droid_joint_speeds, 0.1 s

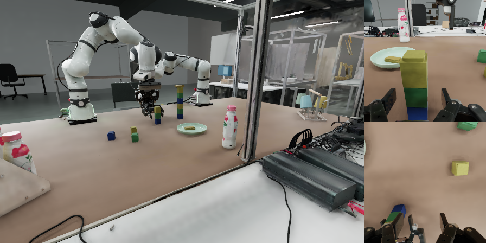R joints -75 -34 106 -123 46 113 15, 389 -202 145, -20 3 -98, -17 -98 0, 64. L joints 55 -77 -125 -95 31 141 -125, 324 -110 50, 96 0 -29, 0 -100 1, 77. Camera 1441 -610 386, -81 51 -29, 53 85 0

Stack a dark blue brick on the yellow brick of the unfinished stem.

[-0.07, 0.01, -0.07, -0.10, 0.00, 0.04, -0.12, 0.28, -0.01, 0.02, 0.01, -0.01, 0.00, -0.01, 0.01, 0.13]
